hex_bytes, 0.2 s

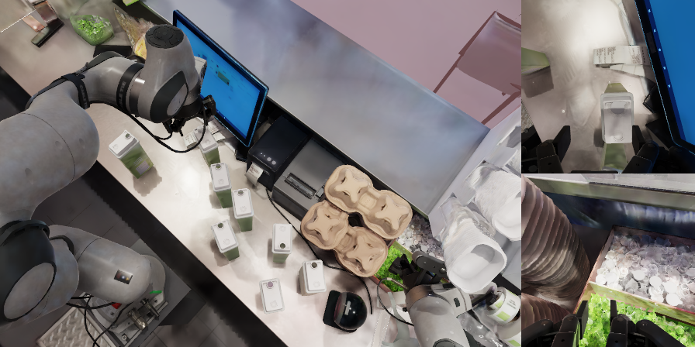R 405 983 147, 18 77 61, 91 9 -39, 27. L -185 852 490, -3 100 2, 89 1 45, 71. Camera 1106, 0 92 38, 100 0 0

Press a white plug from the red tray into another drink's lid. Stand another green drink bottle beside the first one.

7FE81E8AD8388067C9B1A7EC8228057FD8017DA340
